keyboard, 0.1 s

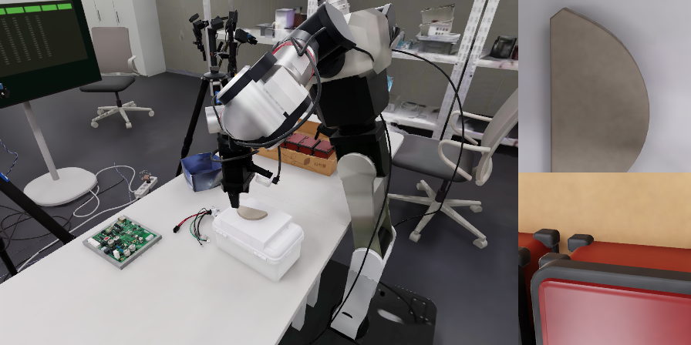R 315 680 1357, -23 96 15, 82 27 -51, 87. L -57 543 741, 6 100 -2, -32 0 -95, 67. Camera 745, 0 53 85, 100 0 0

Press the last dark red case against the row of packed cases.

R> a2 w1
